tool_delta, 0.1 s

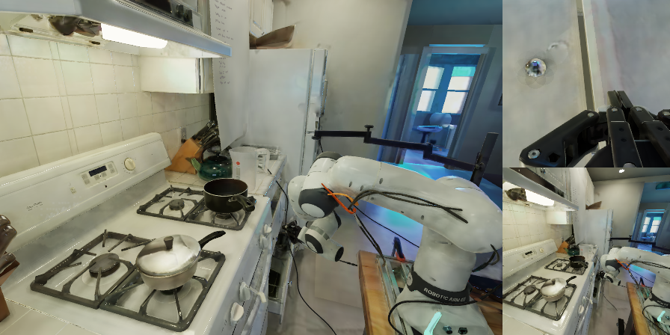R 210 731 1123, -56 17 81, 12 98 -13, 0. Camera 520, 1 33 94, 100 -4 0

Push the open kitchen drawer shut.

R506516534498497500501
